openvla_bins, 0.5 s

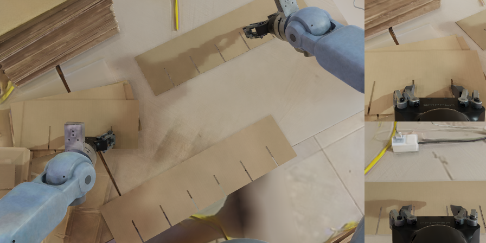R 206 -274 1394, -26 -22 94, 89 -44 14, 79. L -226 26 1302, 1 -28 96, 100 2 -1, 74. Camera 1292, 0 -31 -95

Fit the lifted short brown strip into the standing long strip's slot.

128 128 128 128 128 128 192 130 126 118 128 128 128 161
